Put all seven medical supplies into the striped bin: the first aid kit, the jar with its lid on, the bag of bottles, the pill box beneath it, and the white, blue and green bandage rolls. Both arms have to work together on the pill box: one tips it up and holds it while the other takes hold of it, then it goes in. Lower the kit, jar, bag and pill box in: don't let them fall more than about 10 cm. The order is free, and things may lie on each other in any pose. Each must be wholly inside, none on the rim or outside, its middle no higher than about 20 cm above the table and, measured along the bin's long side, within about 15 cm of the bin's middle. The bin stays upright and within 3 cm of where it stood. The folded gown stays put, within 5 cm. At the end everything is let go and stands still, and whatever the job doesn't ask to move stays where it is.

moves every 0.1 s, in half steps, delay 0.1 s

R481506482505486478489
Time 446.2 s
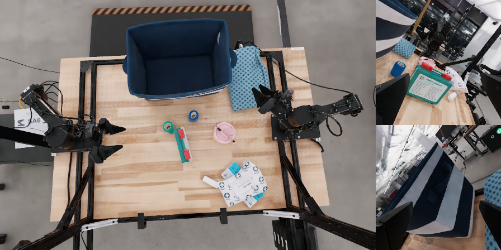C578 R566707331435505576556571543080 L439705282599497511507446416080

R465514465510474456489
R446522437509458436482
R438524422509450424488
R434528403501448418485
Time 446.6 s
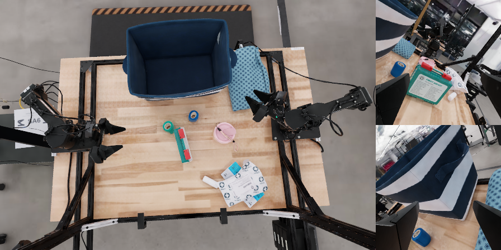C578 R556710320424528559565544562059 L439705282599497511507446416080

R435532392497450417491
R437532383491456420495
R438534379485460421500
R440534377480468427500
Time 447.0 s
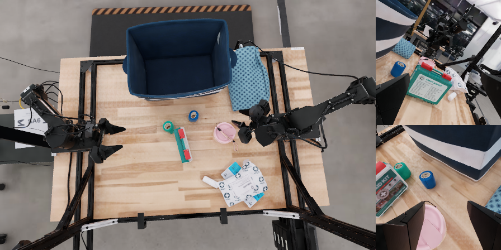C578 R543717297439573532556511582050 L439705282599497511507446416080

R441536374479474429500
R443538374478482435500
R443536374477486438500
R443538374474492442500
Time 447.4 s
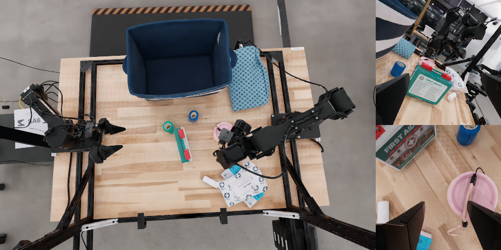C578 R531725271476596512547501588050 L439705282599497511507446416080

R446540375473496447500
R452546378470498452500
R457550381468498454500
R475554413476500467500
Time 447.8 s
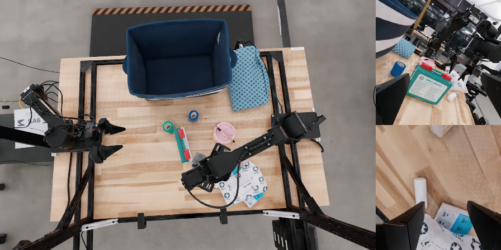C578 R520734247510599491546503589050 L439705282599497511507446416080

R493554446485500479500
R501534477494500491500
R500512492
hold
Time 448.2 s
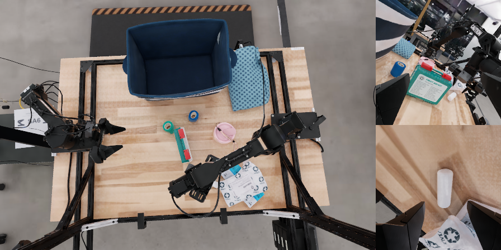C578 R520741240519597484546505589050 L439705282599497511507446416080

hold
hold
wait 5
R509526494504500493500
R516552490508500484500
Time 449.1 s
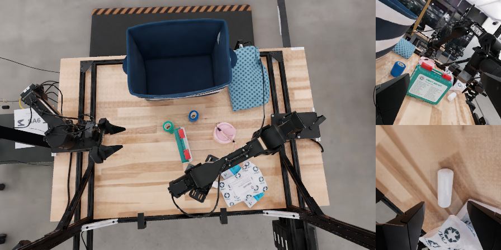C578 R520742240521597485546504589050 L439705282599497511507446416080

R520566487507500486500
R518566490502500493500
R512552491
R509538494
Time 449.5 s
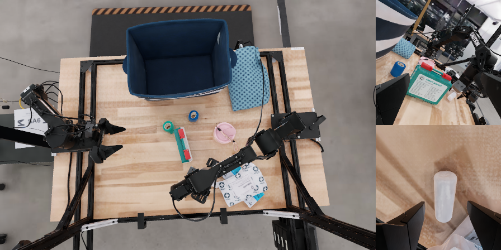C578 R523754238527596489546498589050 L439705282599497511507446416080

R503516497500500502460
R502506500500500500460
R500500500500500500463
R500498498500500500476
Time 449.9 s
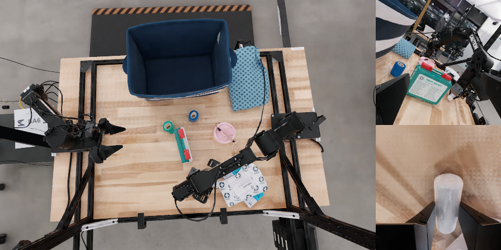C578 R525758237527596489546497589024 L439705282599497511507446416080

R498500499500500500477
R498498499498500500478
R500500500500500500478
hold
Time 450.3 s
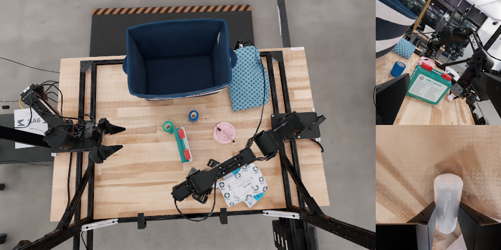C578 R524758237527596489546498589023 L439705282599497511507446416080

hold
hold
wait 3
R500474500
R500450502
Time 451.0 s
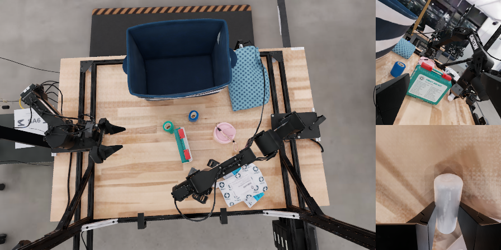C578 R524757237527596488546498589023 L439705282599497511507446416080

R487414513505506511490
R478394528509512519490
R472386554511534522490 L508500498522500513500
R472386572511552522490 L516500498543500527500
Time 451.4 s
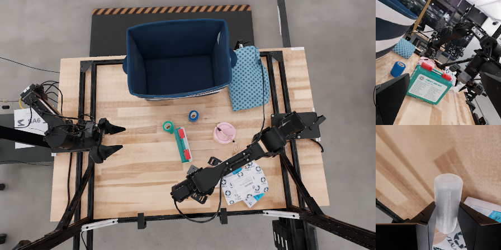C578 R521737242517598491554498584023 L440705281599499511509449414080

R470394591509566520490 L526498498566504542500
R469400596503568520490 L534502496577508554500
R467408602496568519490 L544502494578514561500
R465412605495568522490 L550502494575518564500
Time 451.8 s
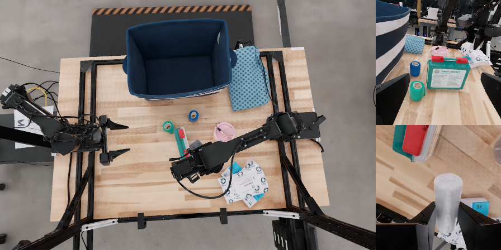C578 R515718259501600491583505555023 L445705281597523512513494401080

R466418609493566522490 L559504496568524568500
R465422611491566523490 L564506493562532571500
R466426615487564524490 L573508495555540573500
R464428617486564526490 L577508494545546578500
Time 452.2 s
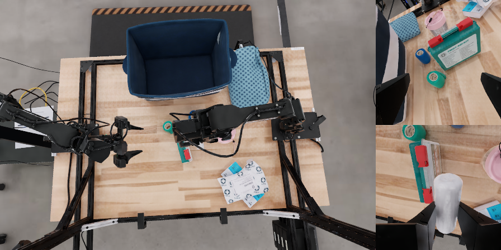C578 R508702281481598490597520511023 L458708279577562515485541410080

R466434623484562527490 L582508499532552573500
R466438623484560527490 L583510497521558569500
R465452628481556525490 L584512498508560560500
R463462630481552523490 L580514497498562554500
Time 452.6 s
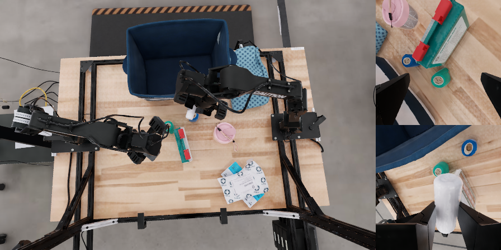C578 R501689306460591494587536468023 L474710279543590507434537435080

R461496629482540519490 L578516500487560540500
R458522625485530514490 L576518498481560531500
R458564607491508506490 L559530496481546517500
R458592592498492499490 L540538497486532510500
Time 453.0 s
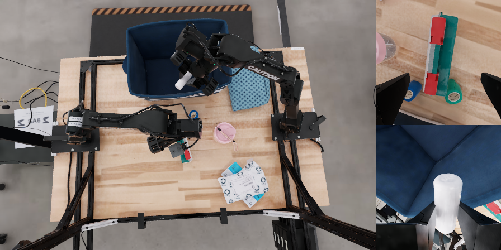C578 R492692335447585496570541441023 L490716279513598484405508470080

R461614569505476495490 L521526495493514504500
R464624556507468494490 L508508498498506500500
R467630541509462496490
R469634532510460498490
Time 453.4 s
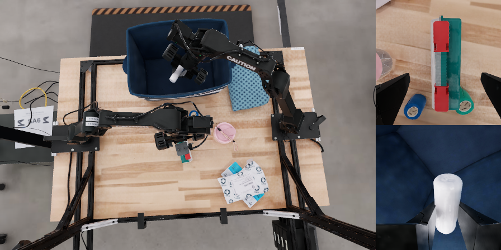C578 R485717347452587488582540459023 L493719278511597480403506475080

R471634523510462500490
R473632517510464500490
R477604508508478500490
R484580500504490501490
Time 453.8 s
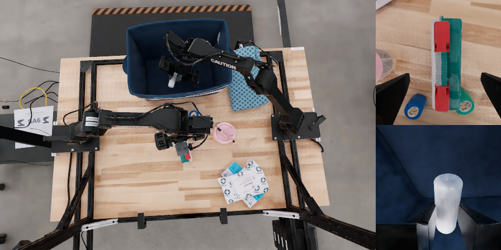C578 R480743350456588483589541482023 L493719278511597480403506475080

R486552495
R489542496
R495524497
R500510498
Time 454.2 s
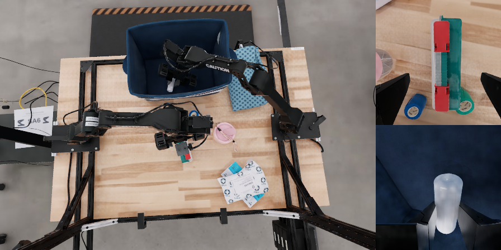C578 R478751350455588483589542483023 L493719278511597480403506475080

hold
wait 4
R500500500500500500522 L499524502499496502500
R498498500500500500522 L499550506497494505500
R509474504500500500518 L502562500497496505500
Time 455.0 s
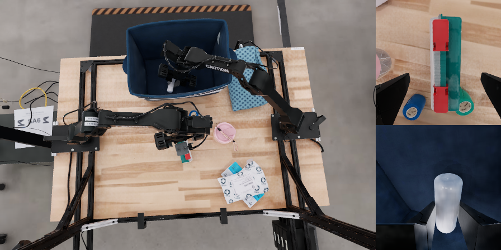C578 R478751349455588483589542483040 L493724279510597480404505473080

R516452508 L504562493
R531418501504492501500 L504548491
R540396497511484502500 L504536493
R551380482520472506500 L503518495500500500460
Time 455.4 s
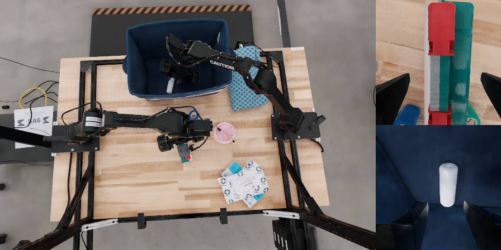C578 R482739350456588483589542486043 L493733278510597479404504473080

R557376470527464508500 L501506498500500500460
R563376460533456511500 L500500500498500500460
R564382458538454512500 L500500500500500500460
R568388451540450513500 L500500500500500500460
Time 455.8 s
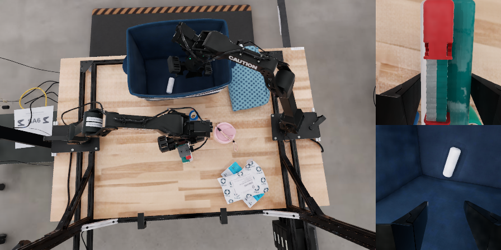C578 R495711343453588489584548523043 L494734277510597479404504473047

R569388444541448515500 L500500500500500500460
R573396437543444516515 L500500500500500500460
R575404429545442516515
R580416421543442516522
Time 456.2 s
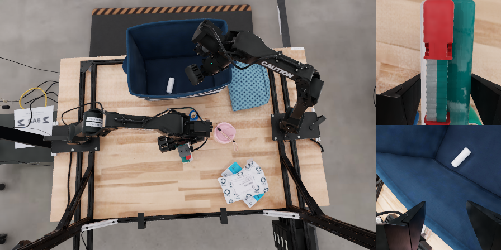C578 R507691332447585495565545561053 L494734277510597479404504473047

R580422415541442517514
R584428412537444518516
R584434412536446520510
R567448428527456518506
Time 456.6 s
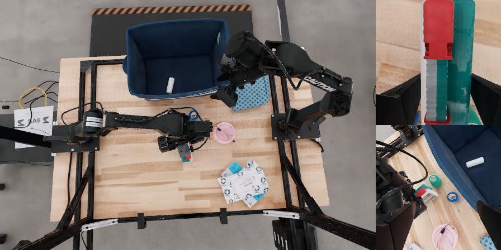C578 R523675315438578494529529591076 L494734277510597479404504473047

R550462449518466516500
R525484476510484508500
R508496490502494501500
hold
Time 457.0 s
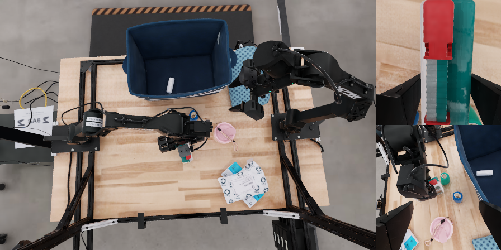C578 R531668306433573491508520598079 L494734277510597479404504473047

hold
hold
hold
L500472500
L500444500
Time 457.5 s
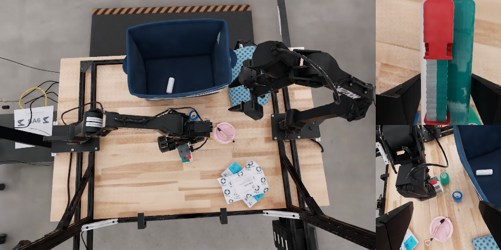C578 R531668306433574490508520598079 L494734277510597479404504473047

L509408519490472494490
L513388536481444488490
L515390556470422485490
L514398560466414486490
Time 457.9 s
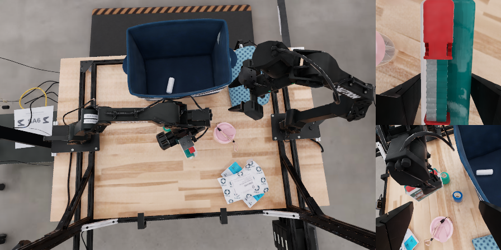C578 R531668306433574490508520598079 L495717282519595475414503449047

L512412561458414487490
L513414563456414486490
L509418564452418487490
L509420566448420488490
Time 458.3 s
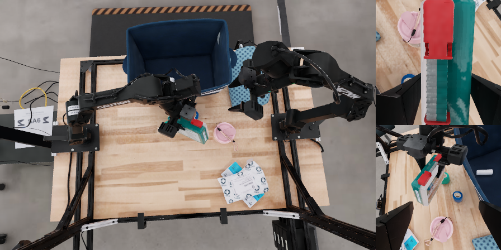C578 R531668306433574490508520598079 L499698297547583469466485407047

L508424568443422487490
L507424570441424487490
L505428573438426488490
L503436573434430489490
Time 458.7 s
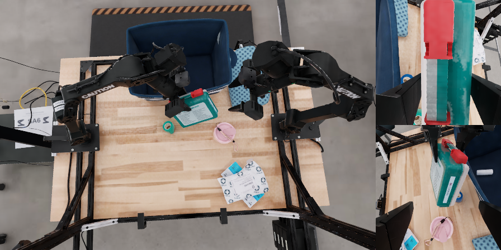C578 R531668306433574490508520598079 L500686310566569471510453412047

L501448574432432492490
L500454576430432492490
R497524478498486490500 L498472579429434496490
R492548457497472478500 L496484579428436499490
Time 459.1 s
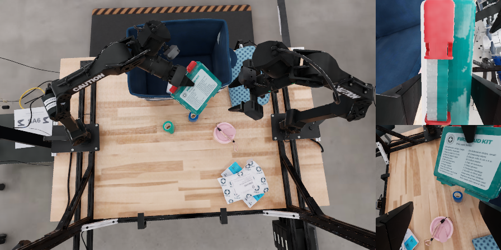C578 R531669306434574489507520598079 L501677325581554480543420457047

R489576429492454465500 L496506579429434503490
R487590413488444460500 L497518581431434502490
R488598406484440459500 L496542587435432503490
R488596406482442461500 L496558594439432504490
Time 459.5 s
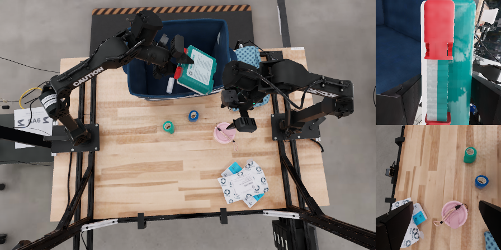C578 R528687289465586463478530593079 L500681344586551497549418529047

R492594407479446464500 L499586589469446509490
R494594405477448464500 L503606583495462515490
R496594406476452467500 L508620568531488526490
R496594406474454469500 L510626557551506531490
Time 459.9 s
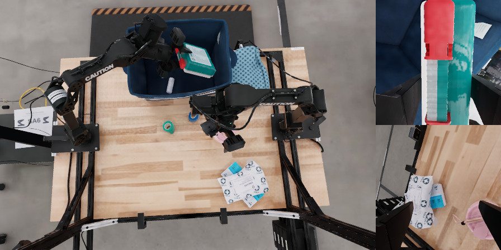C578 R527706270504583444458552574079 L500703360577561518546427550047

R498594406471460474500 L514624542559522533490
R500594407468462477500 L520618534557526534490
R503592411469468481500 L522586524536518522490
R506590412470474485500 L520560516519508510490
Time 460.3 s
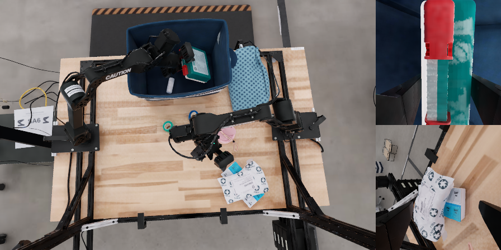C578 R527726251534566433451573548079 L502728366567569528569429511047

R510568430477484491500 L517538510506502501490
R513550450485490495500 L517530510
R507522476494496499500 L512514505
R504508491 L503502505
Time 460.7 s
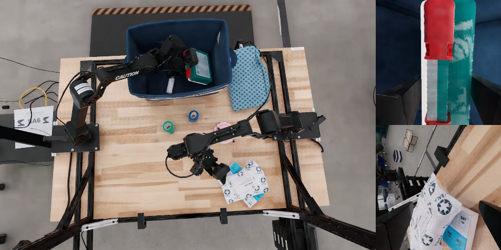C578 R529736241542557429451580536079 L505733367568567529568427509047

hold
hold
hold
hold
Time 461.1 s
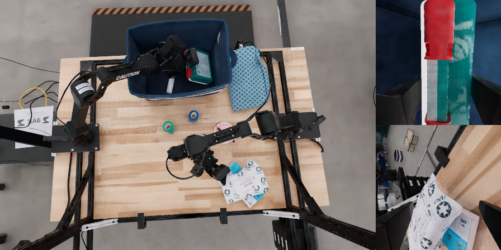C578 R529737240542557429452580536079 L506734368568567529568427509047

R522518499514498482500 L500500502500500500526
R543534498527498467500 L500502500500500500526
R544538487522498472500 L500500500500500500523
R532532480509498487500 L500496500500500500506
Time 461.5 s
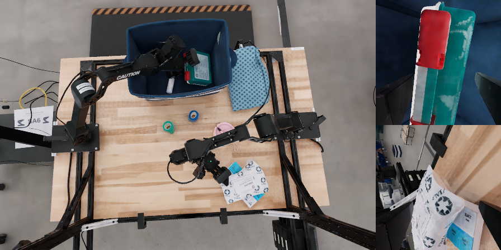C578 R536742239552558437464582545079 L505735368567568529569428510072

R523524476 L488472495
R519522477 L476452487
R511512487502500500460 L461420472509508502500
R505504495500500502460 L454400462518516506500
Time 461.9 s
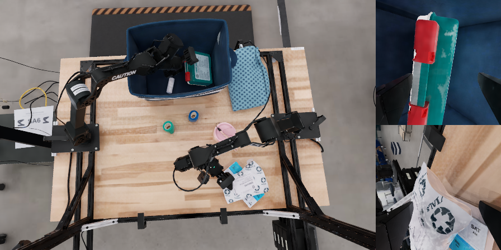C578 R539746235553558438464582545073 L502728366567568530569428509073

R500498500500500500460 L451384450530524507500
R500500500500500500460 L452378444537530510500
R500502502500500500460 L451378442544532510500
R500502500500500502460 L451378442547534509500
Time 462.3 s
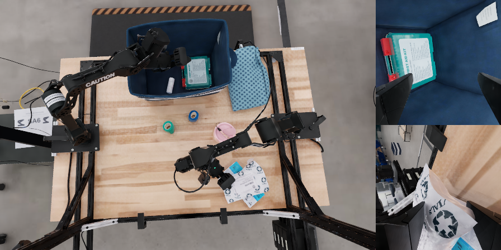C578 R540745235552558437464582545049 L493704357570564531571432481073

R500500502500500500460 L450378438549534507500
L448378438551534506500
L448380438554532503507
L449382440556530501507
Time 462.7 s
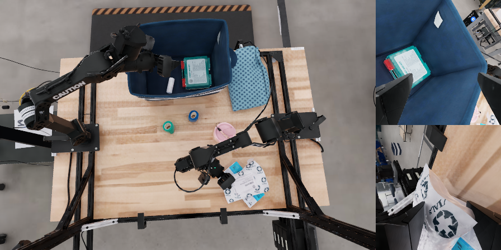C578 R540745235552557437465582545049 L483675343577554534562451439075

L458410452546524501505
L466432463535518500500
L481468482516508500500
L494490493506504501500
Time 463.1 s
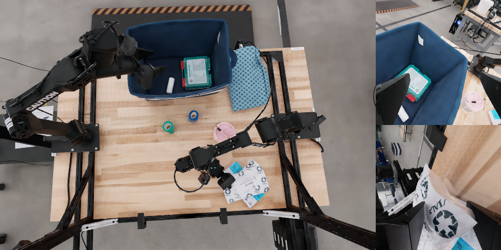C578 R540745235552557437465582545049 L477660336582545536552468421080

hold
hold
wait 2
R500476500
R500452498
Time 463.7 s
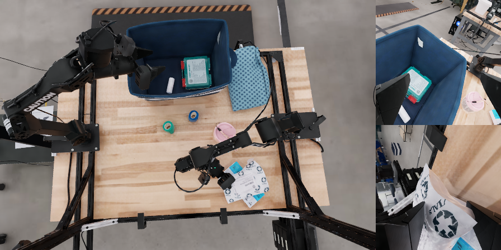C578 R540745235552558438464581546048 L476660336582544536552469420080

R487422522511512502490
R475400541516524500460
R459396569527544500460
R454404585531556501460
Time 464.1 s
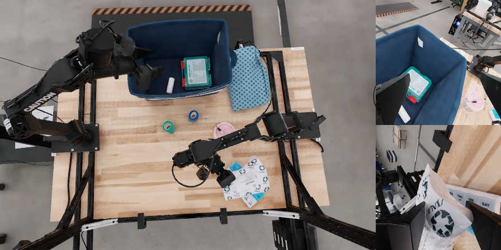C578 R535727243543565437471576559047 L476660336582544536552469420080

R451410596532566503490
R450412600528570506490
R450416602522576507490
R451416604520580507490
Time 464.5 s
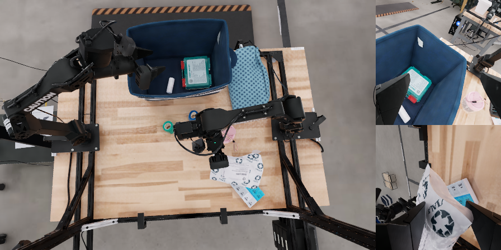C578 R525710263511579440504560580047 L476660336582544536552469420080

R453420606514584507490
R454420608510586508490
R457422611502590510490
R458424615498592511490
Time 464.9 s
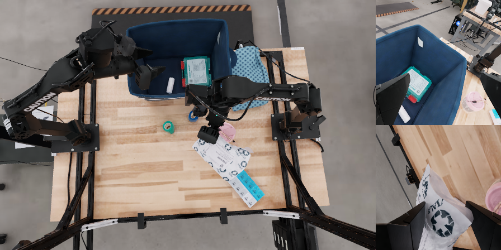C578 R515695286473584452548555569047 L476660336582545536552469420080

R458430617492594510490
R460438616488594511490
R464452616481594509490
R469464612475594508490
